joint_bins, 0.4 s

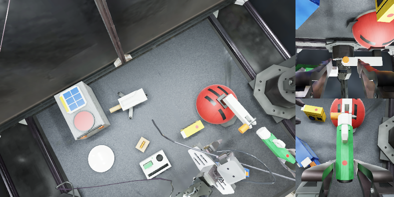R joints 56 -4 25 -25 95 140, -139 -260 167, 57 12 -81, 18 -98 -2, 31. L joints -8 19 12 65 11 -76, -33 -121 153, 10 -83 -55, 99 12 0, 43. Camera 131 52 753, 15 -8 -99, -51 -86 0

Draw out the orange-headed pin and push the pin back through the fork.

128 142 145 134 100 145 0 131 145 108 113 127 144 210
